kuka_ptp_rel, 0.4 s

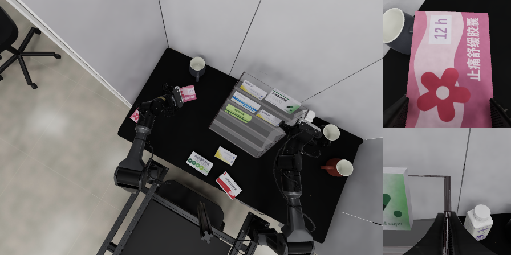R joints 29 97 -93 -51 43 59, 477 -159 313, 90 -8 -42, -9 -100 0, 2. L joints 16 80 -62 -27 43 86, 372 353 177, 62 -12 -77, -65 -63 -43, 62. Camera 136 145 1065, 15 8 -98, 47 -88 0

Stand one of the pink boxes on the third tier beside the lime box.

R: GRIP(0.0)
L: PTP_REL {A1 -15.80, A2 -6.98, A3 1.18, A4 -0.93, A5 -6.01, A6 5.44}
L: GRIP(45.4)
